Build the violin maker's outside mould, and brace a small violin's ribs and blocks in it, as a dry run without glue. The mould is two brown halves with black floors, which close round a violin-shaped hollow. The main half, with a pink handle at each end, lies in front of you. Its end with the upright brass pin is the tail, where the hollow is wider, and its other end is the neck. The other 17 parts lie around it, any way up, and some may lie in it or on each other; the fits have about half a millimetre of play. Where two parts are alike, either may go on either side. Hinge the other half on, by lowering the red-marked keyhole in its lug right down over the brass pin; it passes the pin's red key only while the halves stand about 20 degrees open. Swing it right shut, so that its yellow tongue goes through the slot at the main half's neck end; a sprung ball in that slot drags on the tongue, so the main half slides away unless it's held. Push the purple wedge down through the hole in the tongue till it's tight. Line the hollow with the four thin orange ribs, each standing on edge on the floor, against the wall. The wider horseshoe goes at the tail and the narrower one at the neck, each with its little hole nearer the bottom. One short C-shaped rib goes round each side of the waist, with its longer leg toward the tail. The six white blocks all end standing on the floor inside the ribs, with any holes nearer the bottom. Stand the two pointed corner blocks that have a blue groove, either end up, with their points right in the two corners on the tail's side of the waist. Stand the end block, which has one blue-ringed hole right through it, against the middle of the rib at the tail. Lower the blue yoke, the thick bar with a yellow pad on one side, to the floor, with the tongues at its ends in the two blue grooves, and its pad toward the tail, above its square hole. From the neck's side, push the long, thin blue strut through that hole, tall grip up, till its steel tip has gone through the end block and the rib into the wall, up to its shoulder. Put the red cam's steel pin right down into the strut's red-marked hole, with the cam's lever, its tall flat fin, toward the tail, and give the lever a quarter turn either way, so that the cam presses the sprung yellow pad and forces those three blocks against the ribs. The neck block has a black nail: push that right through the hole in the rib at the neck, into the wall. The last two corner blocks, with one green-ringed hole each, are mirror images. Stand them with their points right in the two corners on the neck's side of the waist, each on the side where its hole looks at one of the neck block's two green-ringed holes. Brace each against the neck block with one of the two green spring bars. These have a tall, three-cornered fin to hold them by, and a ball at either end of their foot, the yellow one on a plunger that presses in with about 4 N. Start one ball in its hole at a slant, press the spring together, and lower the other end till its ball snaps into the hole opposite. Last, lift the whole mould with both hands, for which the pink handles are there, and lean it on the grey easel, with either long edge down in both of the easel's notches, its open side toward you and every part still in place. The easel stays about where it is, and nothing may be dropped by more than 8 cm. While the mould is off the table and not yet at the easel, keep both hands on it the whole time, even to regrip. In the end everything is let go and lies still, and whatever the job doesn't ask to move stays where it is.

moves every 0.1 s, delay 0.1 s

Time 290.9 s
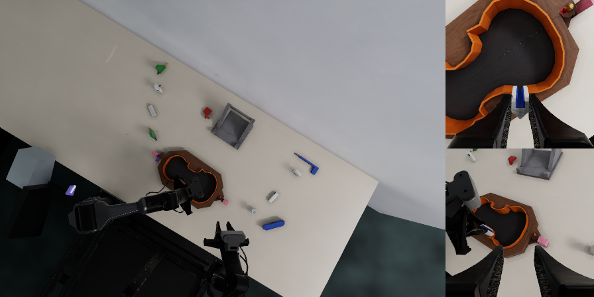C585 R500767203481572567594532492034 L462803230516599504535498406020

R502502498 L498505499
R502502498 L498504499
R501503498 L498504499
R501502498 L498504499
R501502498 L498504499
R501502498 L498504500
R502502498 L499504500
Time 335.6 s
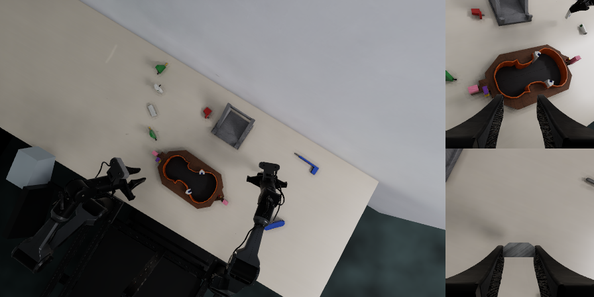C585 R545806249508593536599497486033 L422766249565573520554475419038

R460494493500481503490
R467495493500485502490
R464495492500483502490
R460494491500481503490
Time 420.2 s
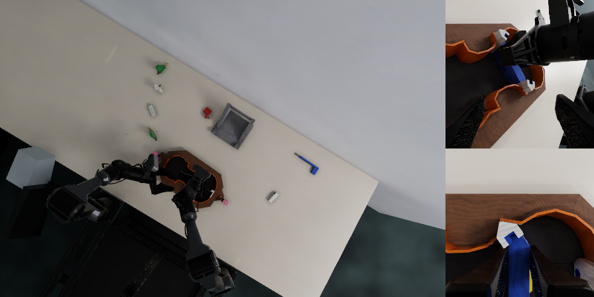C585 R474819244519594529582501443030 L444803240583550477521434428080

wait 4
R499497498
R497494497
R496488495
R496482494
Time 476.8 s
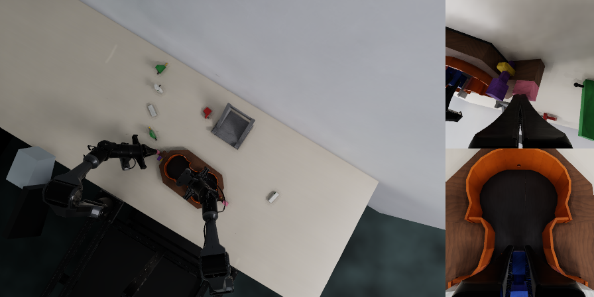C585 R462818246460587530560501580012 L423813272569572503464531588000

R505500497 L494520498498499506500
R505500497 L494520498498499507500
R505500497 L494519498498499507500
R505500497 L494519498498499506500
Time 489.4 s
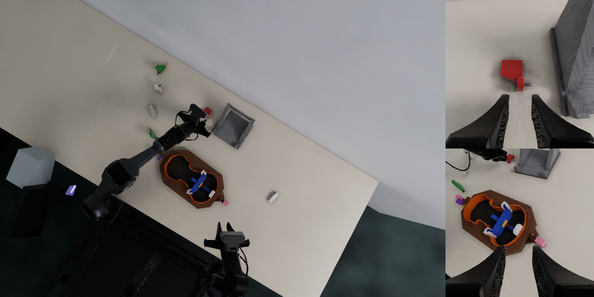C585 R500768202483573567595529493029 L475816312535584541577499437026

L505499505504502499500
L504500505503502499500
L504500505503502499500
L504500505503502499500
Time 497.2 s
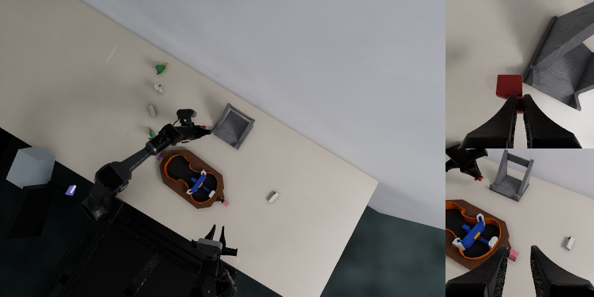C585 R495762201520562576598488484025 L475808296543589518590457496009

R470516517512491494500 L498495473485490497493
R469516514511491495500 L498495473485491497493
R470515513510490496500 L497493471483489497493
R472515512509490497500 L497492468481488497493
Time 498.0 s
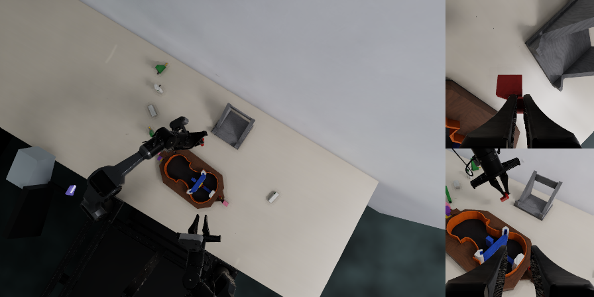C585 R480771209510548587599484497025 L473803283548588502582454535009

R501502500501499497500 L498489462477486497493
R501502500501499497500 L498488461477487498493
R501501500501499497500 L498488461477487498493
L498488461477487498493
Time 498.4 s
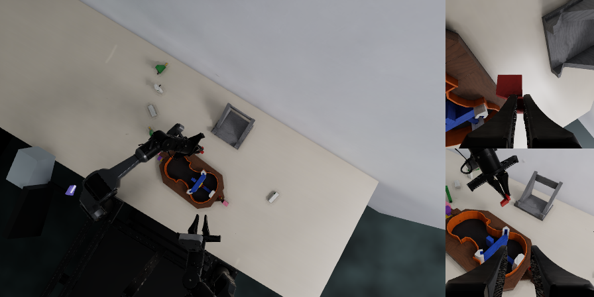C585 R480771209510547587599484497025 L473799274552585492572461557009

L498487461476487498493
L498487461476488498493
L499486461475488499493
L499486462475488499493
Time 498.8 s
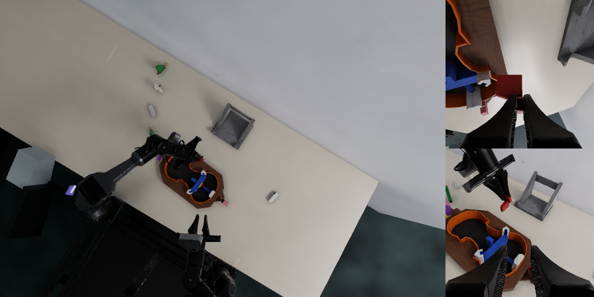C585 R480771209510547588599483498025 L474795265557580483560473575009

L499485462475488500493
L498484462475489500493
L498484462475489500493
L499484462475490500493
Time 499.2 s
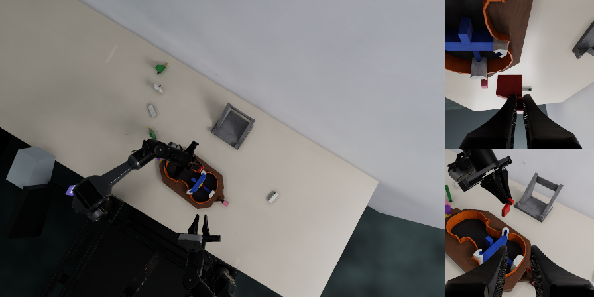C585 R480771209510546588598482499025 L474791256562574474547492588009

L499484463475490500493
L499483463474490500493
L499483463474490501493
L500482463474491501493
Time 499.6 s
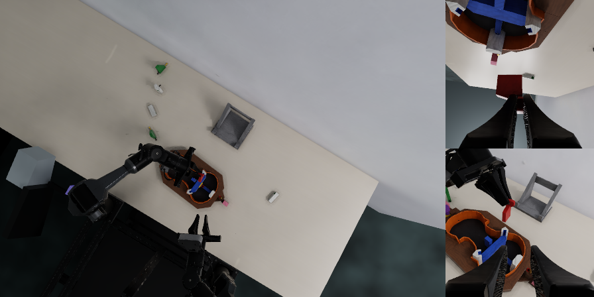C585 R480771209510546588598482498025 L474786247567566466535513593009

L500482463474491501493
L500483464473491501493
L501484465474492501493
L502486468477494502493
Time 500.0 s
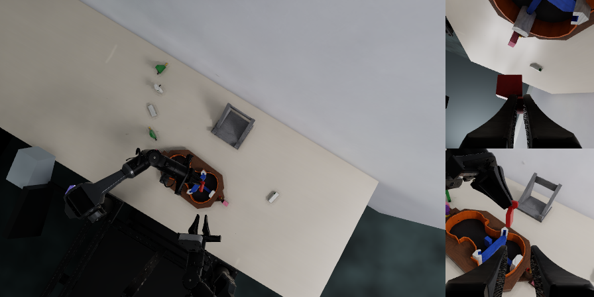C585 R480771209510546588598482498025 L475781239571558460523535591009

L502488472480495502493
L502493475484497501493
L502496478488499501493
L502498481491499501493
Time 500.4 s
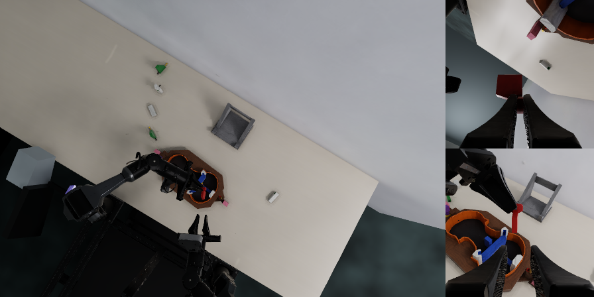C585 R480771209510546588598482498025 L477778233574551456516550585009

L502499483492499501493
L503500485492499501493
L503500486492499501493
L502500488493499501493
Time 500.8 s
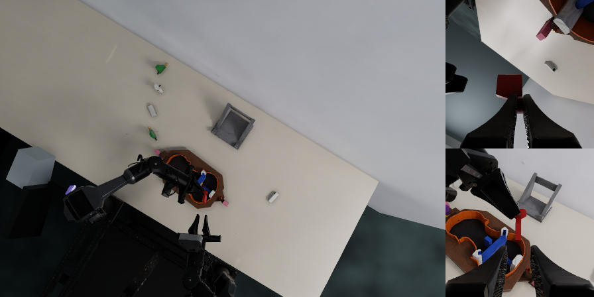C585 R480771209510546588598482498025 L478778229574549454515555582009

L500502490495499501493
L499502492496500502493
L499502493496500502493
L499501494496500501493
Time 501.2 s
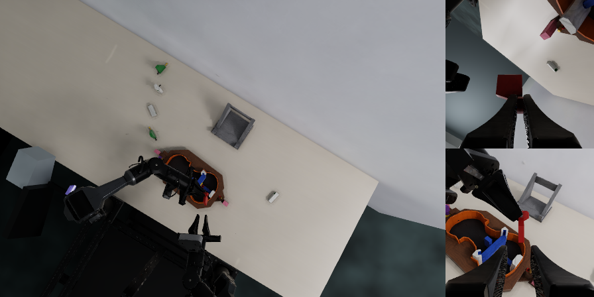C585 R480771209510546588598482498025 L479778228575548454514557581009

L499501494497501501493
L498501494
L498501494497501501493
L499501494
L499501494497501501493
L498501494
L498501494497501501493
L499501494
L499501494
L499501494497501501493
L498501494497501501493
L499501494
L499501494
L499501494
L498501494
L498501495
L498501495
L499501495
L498501495
L498501496
L498501496
R503504507 L498501496
R505508513502500499500 L498501496
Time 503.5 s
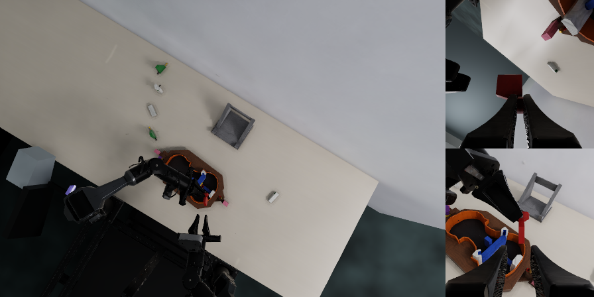C585 R480771209511546588598482498025 L479778228574548453513558581009

R505509518 L498501496
R502509519 L499501496
R500506513 L499501496
R500504511 L499501498
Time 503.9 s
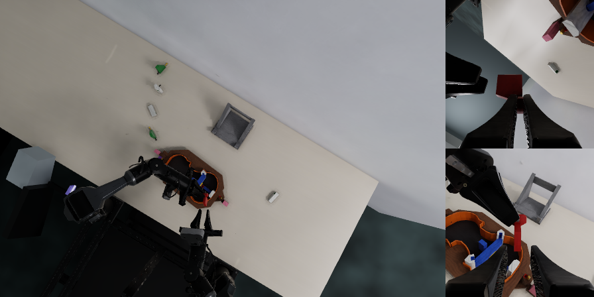C585 R482774214512545589598480497025 L479778227574548453513558580009

R501504511 L499501498
R501504510 L499501498
R500504510
R500503509
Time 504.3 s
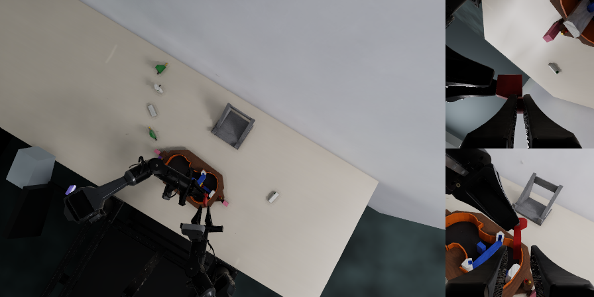C585 R482776217511545589598480498025 L479778227574548453513559580009

R500502509
R500502509
R500501509
R499500506
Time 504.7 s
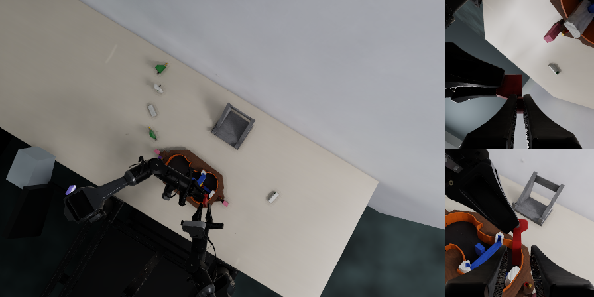C585 R483777219511545588598480498025 L479778227574547452513559580009

R499498504
R499496503
R499497502
R499497502
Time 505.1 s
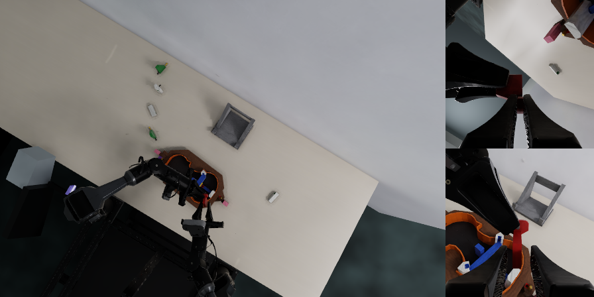C585 R483778220511545588598480498025 L479778227574547452513559579009

R499497502
R499497502
R499497502
R499497502
R500497502
R500498501
hold
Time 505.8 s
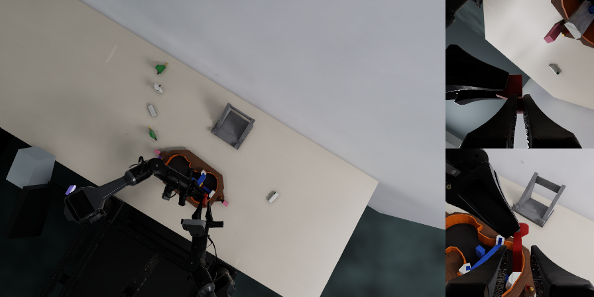C585 R482777221511545589598481498025 L479778227574547452513559579009

hold
R500500500500500500475
R500500500500500500475
R500500500500500500489
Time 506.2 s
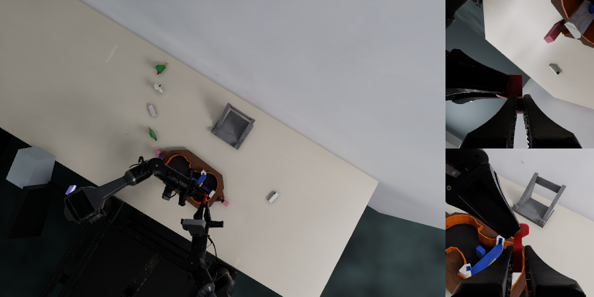C585 R482777221510545589598481498010 L479778227574547452514559579009

R501500500500500500493
R501500500500500500493
R501500500500500499493
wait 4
L500499500500500500515
L500500500500500500515
L500500500500500500512
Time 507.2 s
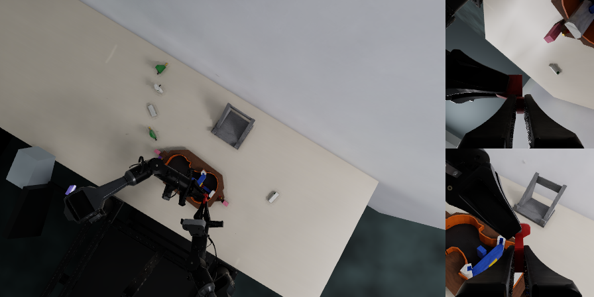C585 R482777221510545589598481498008 L479778227574547452514560579016

hold
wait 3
L497498502
L494496504
L490493507
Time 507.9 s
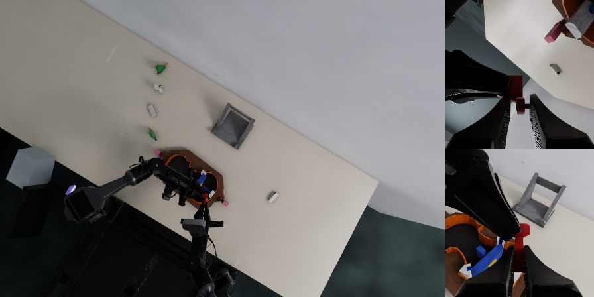C585 R482777221510545589598481498009 L479778227574547452514560579022

L486490510
L481487513
L479485514
L481490511507502497500
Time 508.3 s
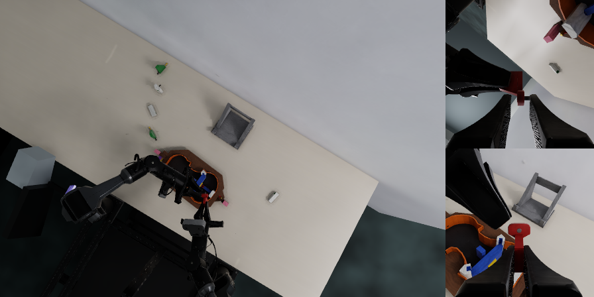C585 R482777221510545589598481498009 L475776229574547451514560579022

R499500500 L485495508514504494500
L489500504519507491500
L491502504522508490500
L493503504523508490500
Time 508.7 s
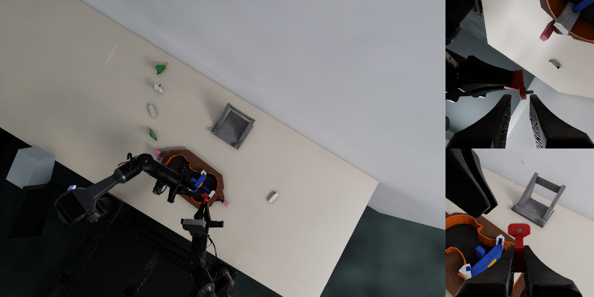C585 R482777221511545589598481498009 L470774230574548452523549584022

L494504505524508490500
L494504505524508490540
L494505506524508490540
L494505506524507490540
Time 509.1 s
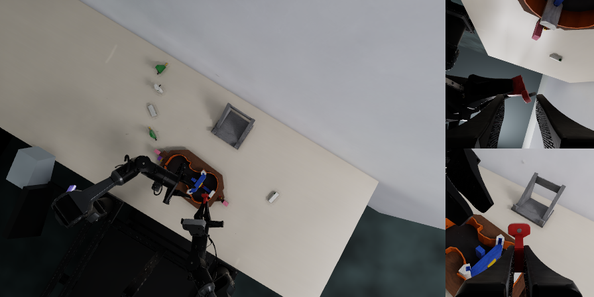C585 R482777221511545589598481498009 L468776230574550455537526589046

L494504507524507491524
L495504507524508491512
L495504506524508491500
L495505506525509491500
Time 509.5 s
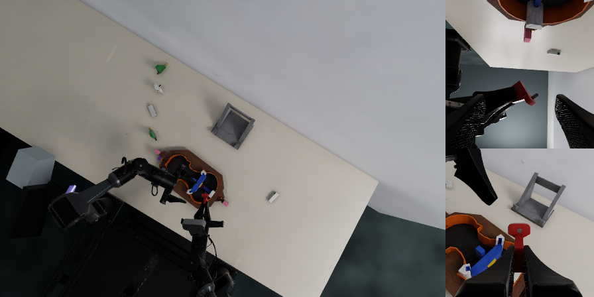C585 R482777221511545589598481498009 L466778231575552459547502588079

L494505506525509491500
L495504505525509492500
L494504505525509492500
L495504505525510492500
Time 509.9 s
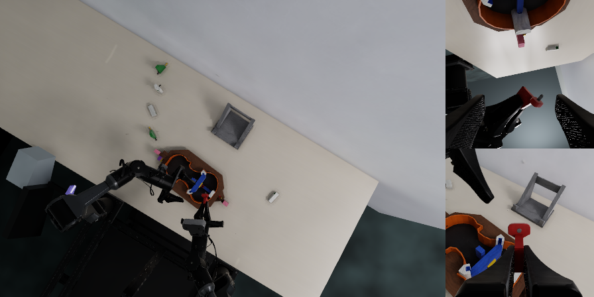C585 R482777221511545589598481498009 L464779231575555462556478580079

L494504506525510492500
L495504506525510492500
L494505506525510493500
L494505506525510493500
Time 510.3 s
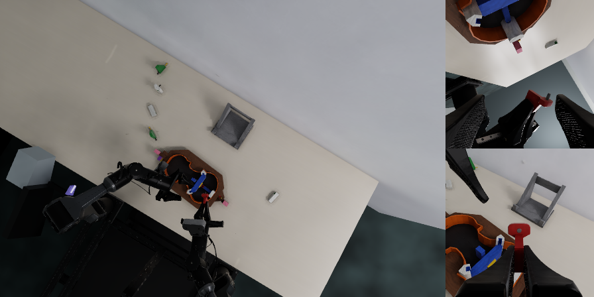C585 R482777221511545589598481498009 L462781231575556466562456564079

L494504506525510493500
L495504506525511493500
L495504506525511493500
L495504506525511494500
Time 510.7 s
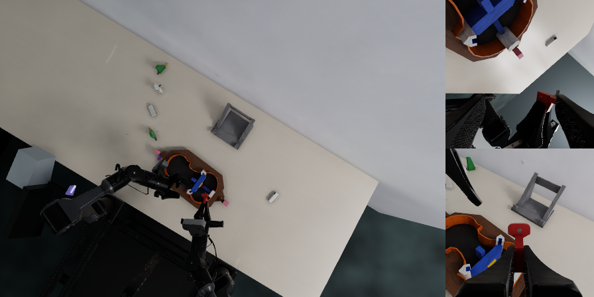C585 R482777221511545589598481498009 L460783232575558469566439544079

L494504506525511494500
R500494495500501499493 L494504506525511494500
R500488490500502497493 L494505506525511494500
R507488488496504492493 L494505506525511494500
